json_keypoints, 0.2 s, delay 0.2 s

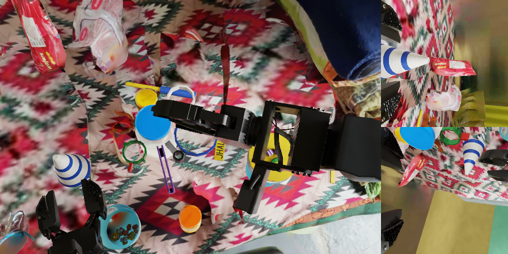R 397 0 302, 49 82 -30, -5 37 93, 63. L 354 233 124, 96 14 -23, 13 -99 -4, 61. Camera 158 6 865, 34 -8 -94, -23 -97 0
{"right": {"points": [338.1, -97.9, 338.0, 399.4, -15.4, 263.3, 395.4, 15.5, 340.6]}, "left": {"points": [238.7, 217.0, 151.4, 359.7, 193.3, 122.2, 349.1, 273.5, 125.7]}}

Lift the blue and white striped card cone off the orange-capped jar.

{"right": {"points": [329.7, -101.3, 335.1, 394.0, -15.6, 266.8, 388.2, 11.0, 346.1]}, "left": {"points": [244.1, 216.8, 152.1, 365.1, 194.9, 121.4, 352.3, 276.0, 122.9]}}
